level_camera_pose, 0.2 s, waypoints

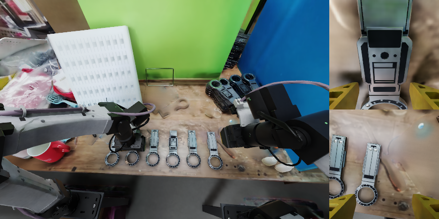R 224 438 177, -4 93 36, 99 -1 14, 57. L -144 571 179, 1 100 -6, 100 -2 -2, 53. Camera 587, -2 84 54, 100 2 0
R556609294496593536599499514057 L464643295501600494600498498053

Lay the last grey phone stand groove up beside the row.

R556610294497593536599498513058 L461631296503600496600497498056
